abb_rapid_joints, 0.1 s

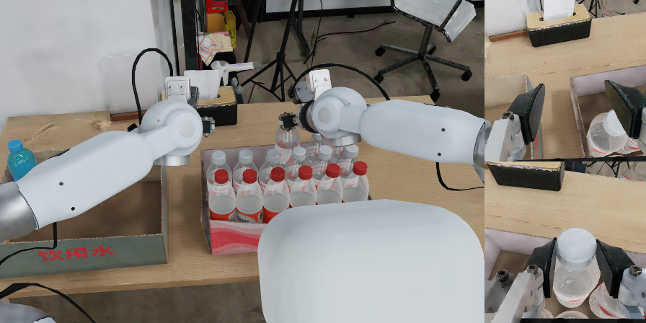R joints 58 61 -94 83 139 -19 37, 746 -99 255, 76 13 -63, 17 -99 1, 32. L joints -55 -48 77 -97 -136 23 -50, 693 127 303, 79 -10 -60, -13 -99 0, 53. Camera -178 116 986, 73 -8 -67, -11 -99 0
T_ROB_R: MoveAbsJ [58.1,60.8,-93.9,83.5,139.0,-18.5,36.7], vmax, fine, tool0;
T_ROB_R: g_MoveTo 31.7;
T_ROB_L: MoveAbsJ [-54.9,-48.4,77.0,-96.5,-135.7,23.0,-50.5], vmax, fine, tool0;
T_ROB_L: g_MoveTo 52.9;

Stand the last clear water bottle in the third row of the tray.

T_ROB_R: MoveAbsJ [57.8,60.5,-93.9,83.5,138.4,-17.6,36.5], vmax, fine, tool0;
T_ROB_R: g_MoveTo 0.0;
T_ROB_L: MoveAbsJ [-54.5,-48.4,77.4,-96.8,-136.0,23.4,-50.4], vmax, fine, tool0;
T_ROB_L: g_MoveTo 53.2;
